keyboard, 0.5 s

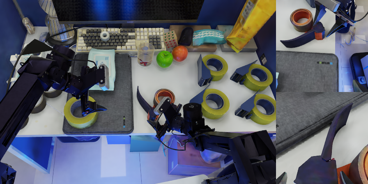R 114 809 373, -70 50 51, 59 1 81, 59. L -76 638 360, 72 69 7, 10 0 -100, 87. Camera 858, 5 86 51, 100 -6 0

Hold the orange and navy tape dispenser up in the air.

R> a1 s1 x59
